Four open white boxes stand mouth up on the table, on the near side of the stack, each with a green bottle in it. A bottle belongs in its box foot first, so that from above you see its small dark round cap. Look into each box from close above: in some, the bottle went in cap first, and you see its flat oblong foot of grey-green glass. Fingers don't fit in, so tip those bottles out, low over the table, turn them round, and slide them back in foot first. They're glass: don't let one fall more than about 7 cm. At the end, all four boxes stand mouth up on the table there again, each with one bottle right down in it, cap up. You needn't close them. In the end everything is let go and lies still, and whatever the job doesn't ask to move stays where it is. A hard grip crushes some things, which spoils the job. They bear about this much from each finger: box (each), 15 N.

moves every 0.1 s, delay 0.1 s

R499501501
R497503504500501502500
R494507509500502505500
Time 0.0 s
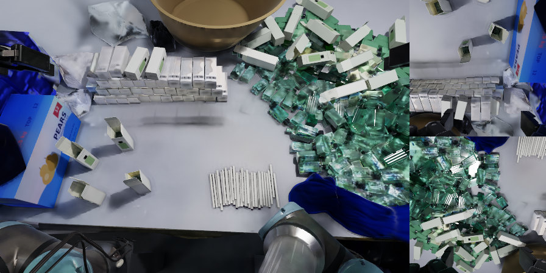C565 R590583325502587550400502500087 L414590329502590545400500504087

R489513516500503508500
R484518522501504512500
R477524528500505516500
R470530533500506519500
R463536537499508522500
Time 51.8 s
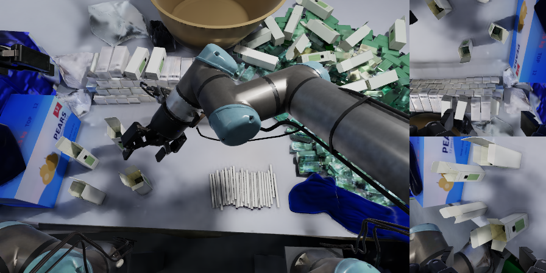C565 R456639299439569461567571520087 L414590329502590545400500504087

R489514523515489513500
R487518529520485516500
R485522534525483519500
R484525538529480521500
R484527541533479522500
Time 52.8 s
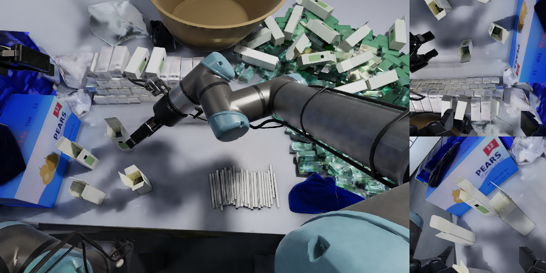C565 R448651319426561472522561576087 L414590329502590545400500504087

R491529533541478521500
R492527529539480519500
R494525525537482517500
R496522521533484515500
R497520517529486513500
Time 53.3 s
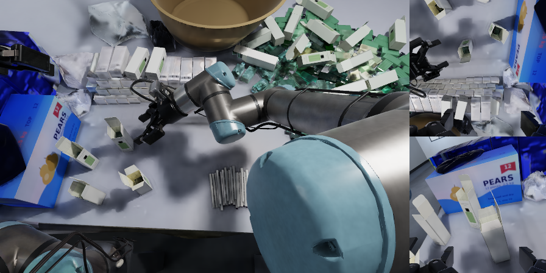C565 R445658328419555479492526596087 L414590329502590545400500504087

R498516513523489510500
R499512509517492508500
R500509505510495505500
R500506502505497503500
R500504500
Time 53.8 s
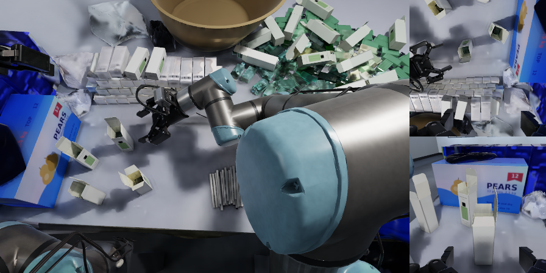C565 R444662332416551482480502598087 L414590329502590545400500504087

R500503500
R501503500
R501502500
hold
hold
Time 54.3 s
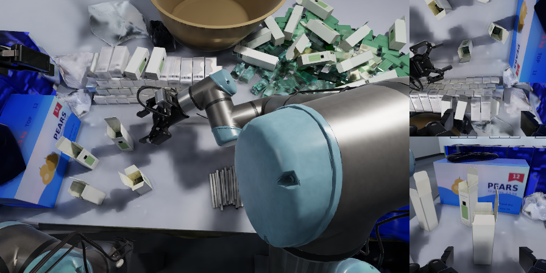C565 R444663333415550482479500598087 L414590329502590545400500504087

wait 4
R494503499
R481510498
R464520496
R449529492501501500500
R443533489
R449530488
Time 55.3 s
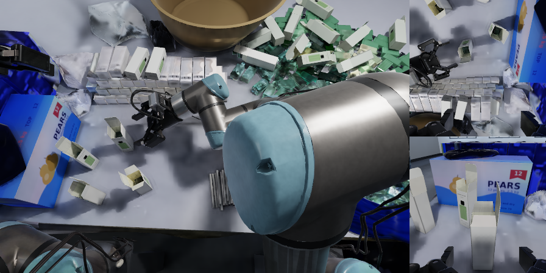C565 R436668331415550482480501598087 L414590329502590545400500504087

R463522491
R477514494
R487507497
R494503499
R497501500
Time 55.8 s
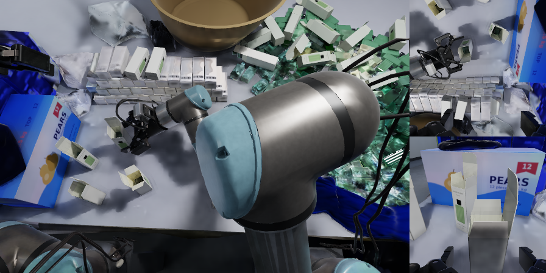C565 R427674329415550483480501598087 L414590329502590545400500504087

hold
hold
hold
hold
hold
R501500500500500500460
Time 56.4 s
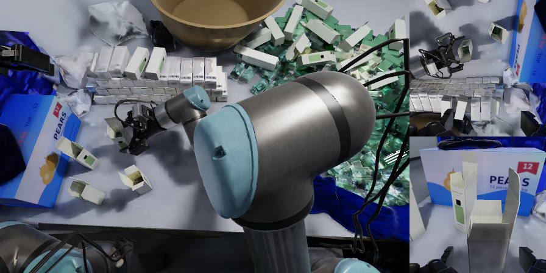C565 R426674329415550483480500598087 L414590329502590545400500504087

R501500500500500500460
R500499500500500500460
hold
R500499499500500500467
R500499499500500500481
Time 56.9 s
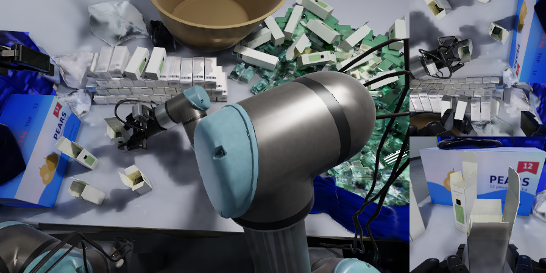C565 R426674329415550483480500598053 L414590329502590545400500504087

R500500499500500500493
R500500500500500500493
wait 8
R500496500
R500491500
R500487500
R500483500
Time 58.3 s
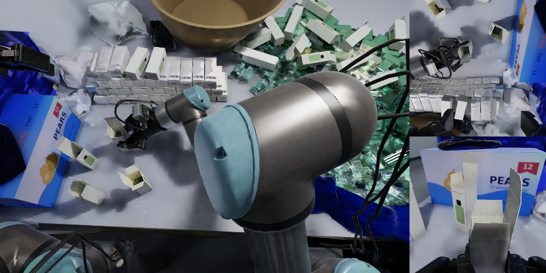C565 R426673329415550483480500598040 L414590329502590545400500504087

R500486500
R500490500
R500493500
R500496500
R500498500
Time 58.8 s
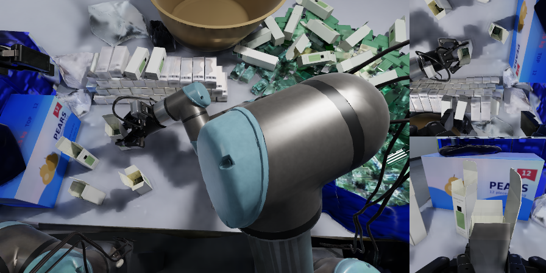C565 R426670329415550483480500598040 L414590329502590545400500504087

hold
hold
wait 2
R506501500506497496500
R512501500512494492500
R518501500518491488500
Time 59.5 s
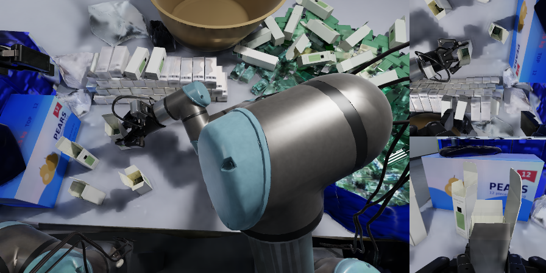C565 R427669329416551483479499598040 L414590329502590545400500504087

R522501499522489485500
R525501499524487483500
R526501500525487483500
R527501500525486482500
R527502500525487483500
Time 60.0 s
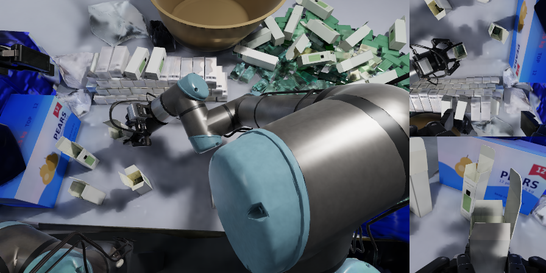C565 R434670329427568488466479592040 L414590329502590545400500504087

R520502499519490487500
R520502499519490487500
R521503500520490486500
R523503500522488485500
R525503500524488484500
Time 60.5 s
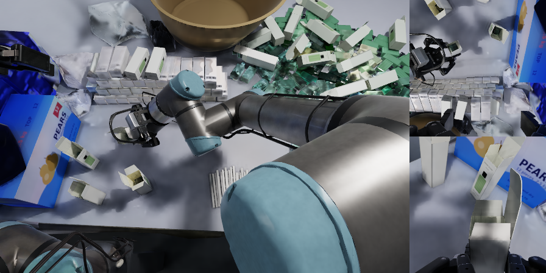C565 R440670330438578496453467582040 L414590329502590545400500504087

R519503500518490487500
R520502500519490487500
R520502501520490486500
R522503501522489485500
R524503501524488484500
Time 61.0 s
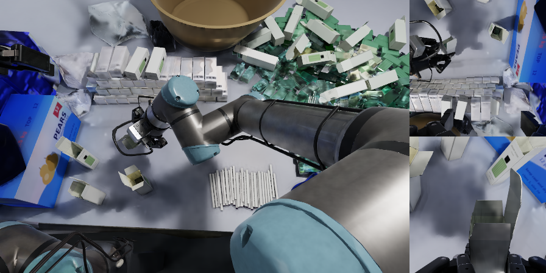C565 R446671330450586508440459568040 L414590329502590545400500504087

R525503501525487483500
R526502501525487483500
R526502501525487483500
R526502501525487483500
R526502501525487483500
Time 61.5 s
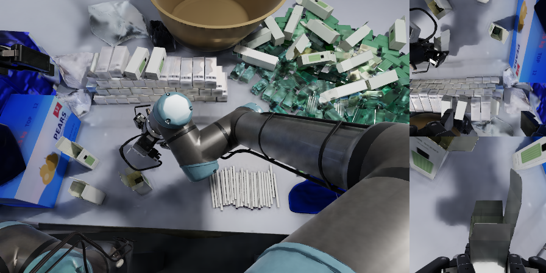C565 R454672331464589527423455546040 L414590329502590545400500504087

R526502501526487482500
R526502501526487482500
R526501501526487482500
R520501501519490487500
R520502501519490486500
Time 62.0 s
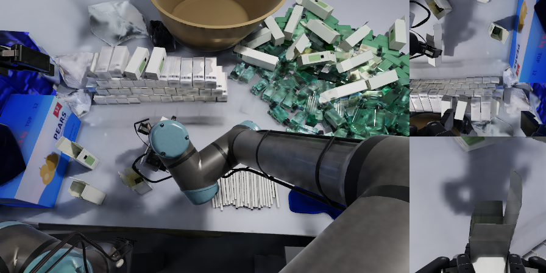C565 R461672332474586545412460525040 L414590329502590545400500504087

R521503501520490486500
R523503501522489485500
R524503500523488484500
R525503500524487483500
R526503500525487483500
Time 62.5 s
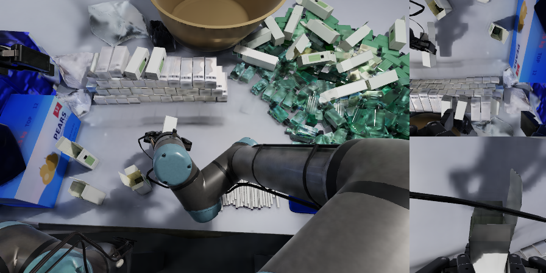C565 R467672332480577560405470507040 L414590329502590545400500504087

R526503500525487482500
R526502500526487482500
R526502500526487482500
R526502500526488482500
R520500499521491487500
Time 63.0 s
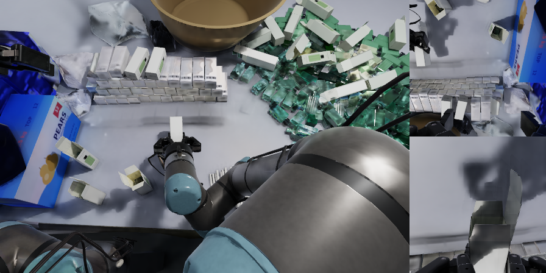C565 R475673333483562577402488488040 L414590329502590545400500504087

R514499498516494491500
R509498498511497495500
R505497498508498498500
R503497498507499499500
R502497498506500500500
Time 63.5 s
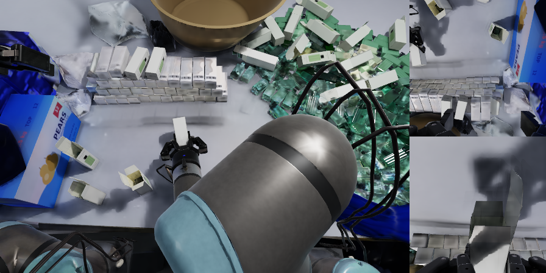C565 R479671333482549585402500480040 L414590329502590545400500504087

R500498504505500500500
R498498510503500500500
R497499515
R497499519
R496499519
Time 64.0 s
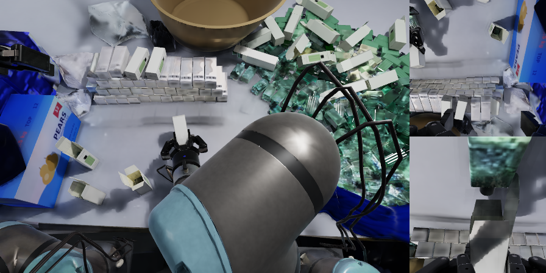C565 R478670335482545587402500480040 L414590329502590545400500504087

R497500519
R497500517
R497501516
R497501515
R497501513
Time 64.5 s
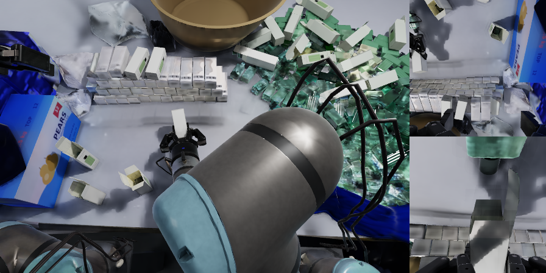C565 R477670340482545587402500480040 L414590329502590545400500504087

R498502512
R498502511
R498502510
R499502508
R498498509494500499500
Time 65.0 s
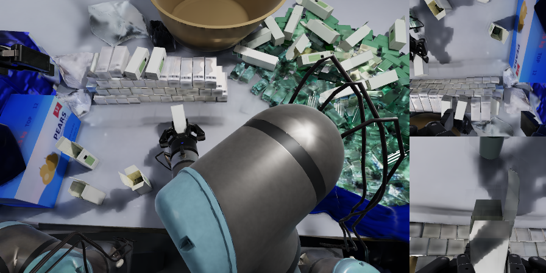C565 R477669344482545587402500480040 L414590329502590545400500504087

R498495511488500498500
R498490512484500497500
R498491510487500498500
R499493507490500498500
R500496503495500499500
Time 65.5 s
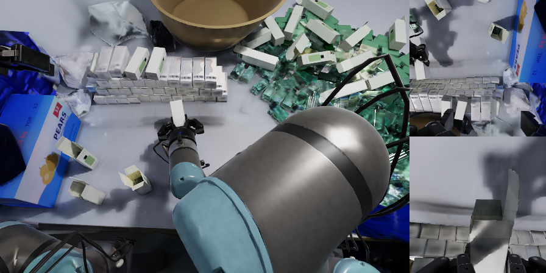C565 R476668347483555582402500480040 L414590329502590545400500504087

R500498502
hold
hold
hold
hold
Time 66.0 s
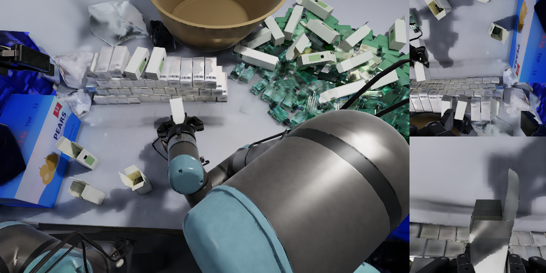C565 R476667348484557580402500480040 L414590329502590545400500504087

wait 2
R494501497492502503500
R489502494485505505500
R484503492477507508500
R481503490473509509500
R479502489470510510500
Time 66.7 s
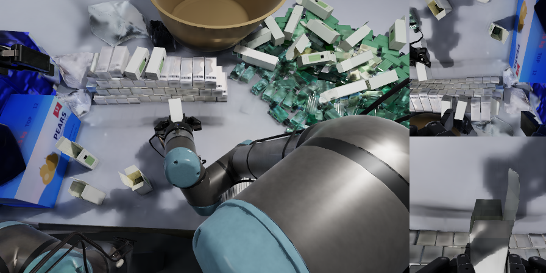C565 R473668347484567573401493484040 L414590329502590545400500504087

R479502488469511510500
R478502487469511510500
R478501487469511511500
R478501487469511511500
R477501487469511511500
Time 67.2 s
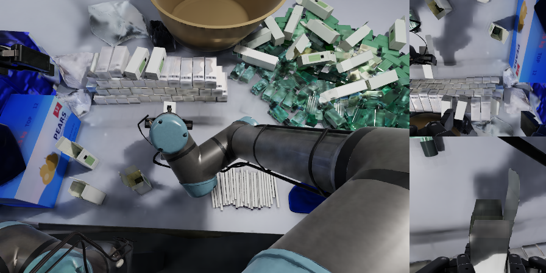C565 R467669343483583553402481498040 L414590329502590545400500504087

R477501487469511511500
R477501488468511511500
R477500488468511511500
R477500488468510511500
R477501488468510510500
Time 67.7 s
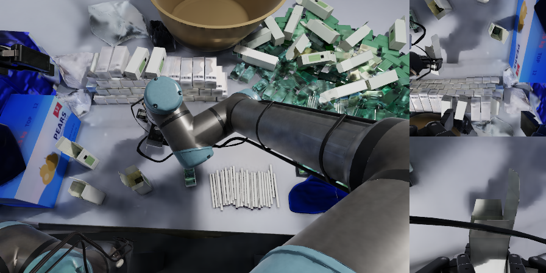C565 R459669339476594523406472518040 L414590329502590545400500504087

R477502487468510510500
R477501488468511510500
R477501488468511510500
R477501488468511511500
R476501488469511511500
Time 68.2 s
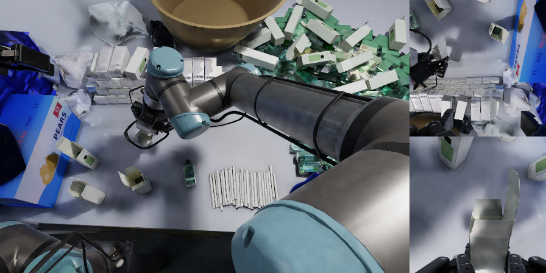C565 R453669336468595497411471536040 L414590329502590545400500504087

R476501488469511511500
R476500489469511511500
R476500489468510511500
R477500489469510510500
R482500492476508508500
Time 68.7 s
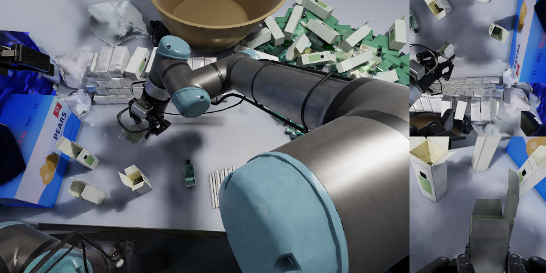C565 R446669332456585472419476554040 L414590329502590545400500504087

R483500492477508507500
R484501493478507507500
R485501493480507507500
R486502494480506507500
R486502494481506506500
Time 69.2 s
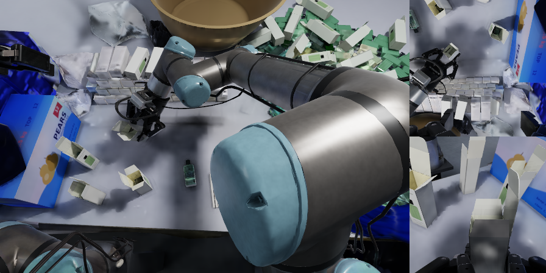C565 R440669330446572456426484565040 L414590329502590545400500504087

R487502494482506506500
R488502495484505505500
R490504495486505505500
R491505496488504504500
R492506497490503503500
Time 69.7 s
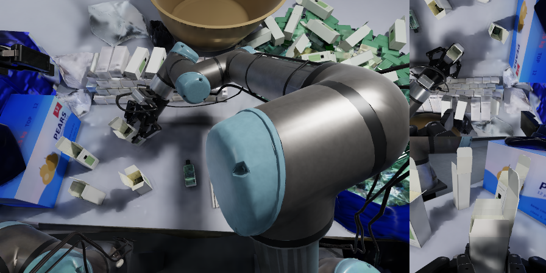C565 R436669328439559447431493572040 L414590329502590545400500504087

R493506497491503503500
R494506497492503503500
R495506497492502502500
R495506498493502502500
R496506498494502502500
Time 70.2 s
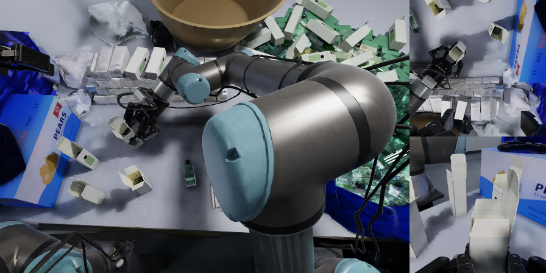C565 R434670327436553444433497574040 L414590329502590545400500504087

R496505498494502502500
R497504498495501502500
R498505499497501501500
R499505499
R499505499
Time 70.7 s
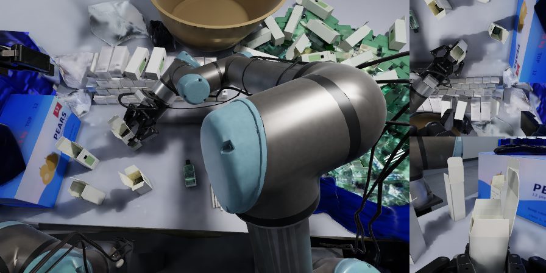C565 R433671327434549443434500576040 L414590329502590545400500504087

R500506499
R500506499
R500507499
R500507499
R500507499
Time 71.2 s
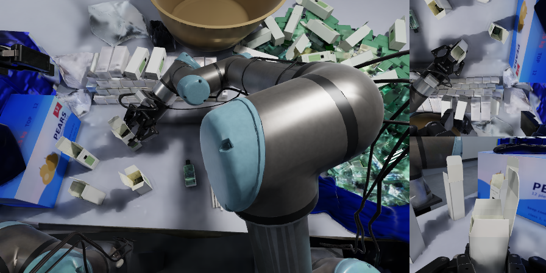C565 R433672327434549443435499576040 L414590329502590545400500504087

R500507498
R500506498
R500505498
R500504498
R501503498
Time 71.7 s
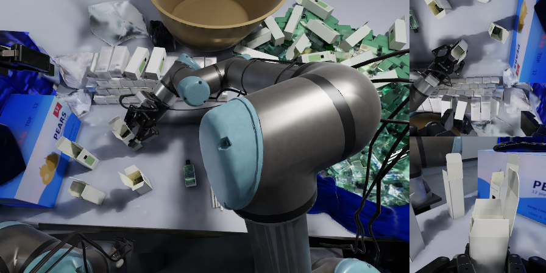C565 R433673327434549443435499576040 L414590329502590545400500504087

R500502499
R500502499
hold
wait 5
R501499500500500500516
R501499500500500500516
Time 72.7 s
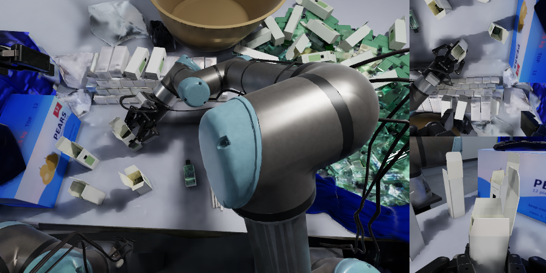C565 R433674327434549443435500576040 L414590329502590545400500504087

R505495503500500500516
R508492506500500500516
R511488510
R510487511
R511485512
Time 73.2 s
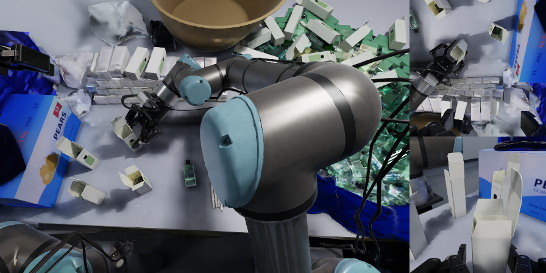C565 R435673327434548442435501576056 L414590329502590545400500504087

R511485513
R513483513
R510486511
R511485512
R511485512
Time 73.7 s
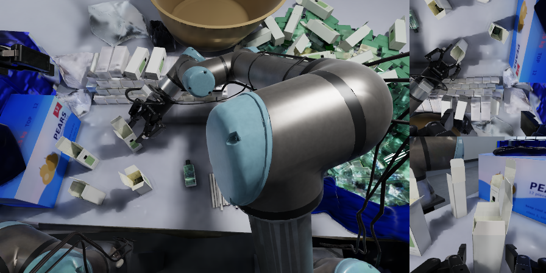C565 R438670330434548442435501576056 L414590329502590545400500504087

R513483513
R511486512
R511485512
R512485513
R513483513
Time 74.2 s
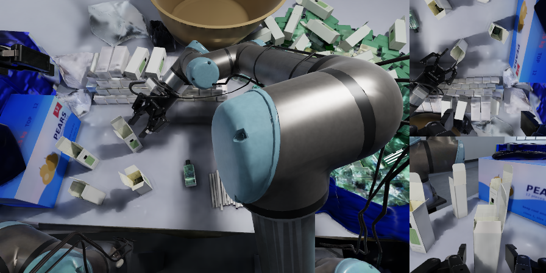C565 R442666333434548442435501576056 L414590329502590545400500504087

R511486511
R507489509
R504492506
R502494504
R501496503
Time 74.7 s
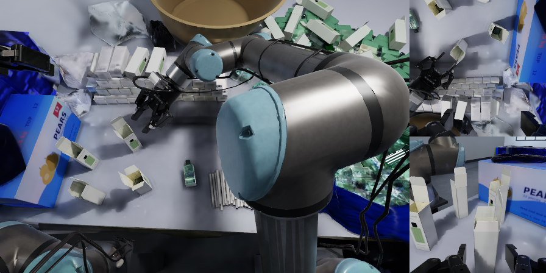C565 R444663336434548442435501576056 L414590329502590545400500504087

R501496503
R500497502
R500498502
hold
hold
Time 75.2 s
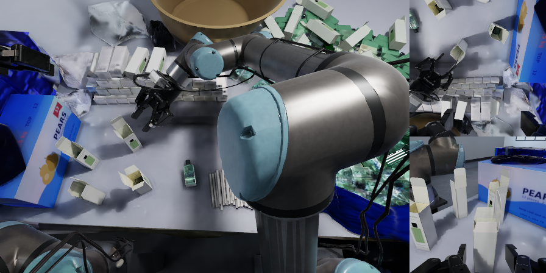C565 R445662336434549443435500576056 L414590329502590545400500504087

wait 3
R502502497501498499500
R508508492504492498500
R518515484509484496500
R529522476513473494500
R543527471517463492500
R555528469519454491500
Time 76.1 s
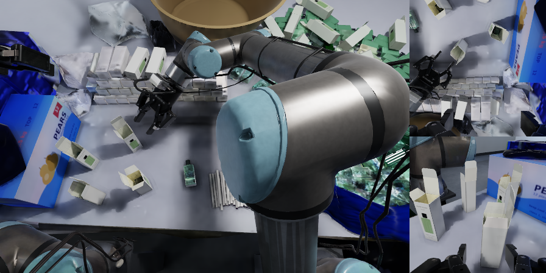C565 R448665334442554439426497568056 L414590329502590545400500504087

R566526470519447491500
R573521475517443492500
R575514482514443492500
R571508489511446493500
R562503495507453494500
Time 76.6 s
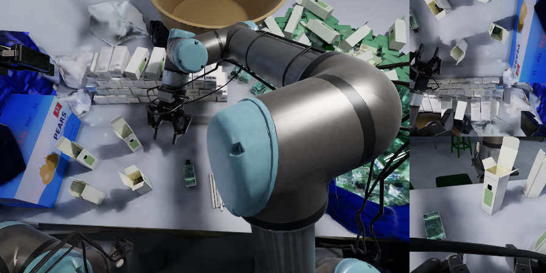C565 R470672325487572432401496514056 L414590329502590545400500504087

R547500499504464496500
R531499500502476497500
R518499500501486498500
R510500500500492499500
R505501499500496499500
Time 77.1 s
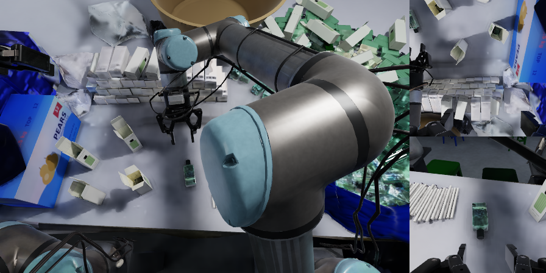C565 R481672325509574434401500485056 L414590329502590545400500504087

R502501499
hold
hold
hold
hold
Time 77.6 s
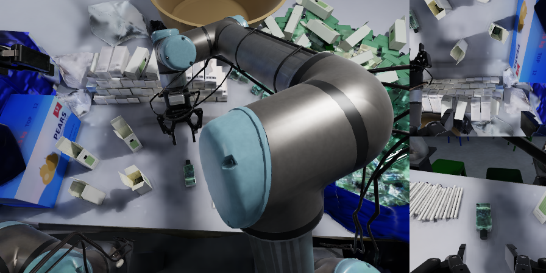C565 R482673325512574434402500483056 L414590329502590545400500504087

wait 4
R501514489
R504539467
R506551454500499500500
R506544459
R505530470
R503517482
R502507491
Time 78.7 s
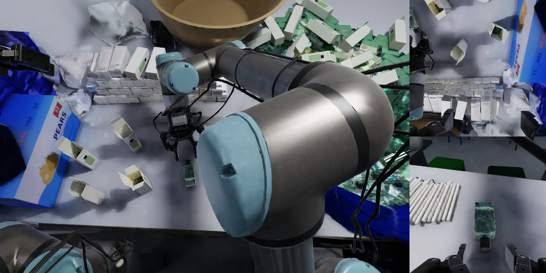C565 R483685314512574434402500482056 L414590329502590545400500504087

R501502496
hold
R499497502
R499496503
R499497504
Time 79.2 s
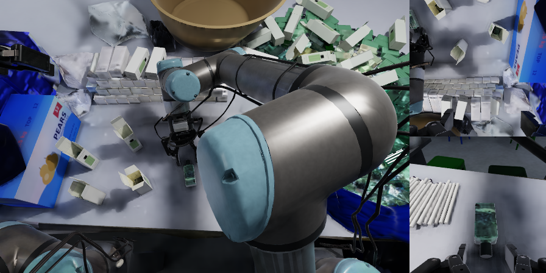C565 R484686312513574434402500482056 L414590329502590545400500504087

R499497504
R499498503
hold
hold
hold
